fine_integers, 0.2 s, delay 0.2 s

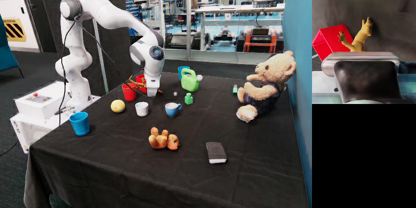R 467 54 87, -42 46 -78, 33 -72 -61, 53. Camera 998 -914 542, -41 79 -46, 90 43 -7
46701,5448,8718,-24366,-6161,4105,5320

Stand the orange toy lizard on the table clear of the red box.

46084,6986,8324,-23997,-6201,4299,5362
